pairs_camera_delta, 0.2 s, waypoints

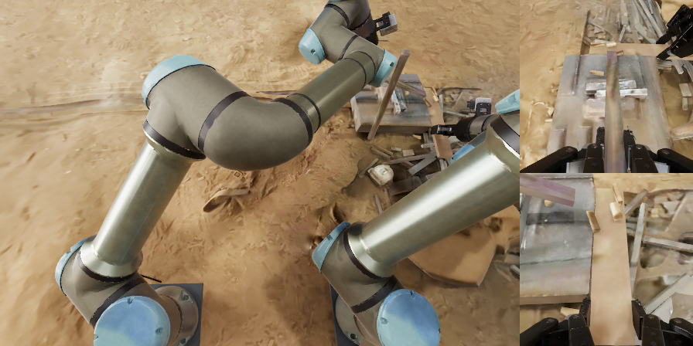R 621 -143 887, 3 -12 99, 100 6 -2, 45. L 362 -324 822, 56 33 76, -2 92 -39, 22. Camera 809, 1 -40 -92

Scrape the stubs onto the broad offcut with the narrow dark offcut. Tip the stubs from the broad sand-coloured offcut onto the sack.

R: position x=+0 y=+0 z=+0 rotation rx=+0.0 ry=+0.0 rz=+0.1 grip=-41 | L: position x=-9 y=+16 z=+15 rotation rx=-0.4 ry=+1.4 rz=+0.3 grip=-21
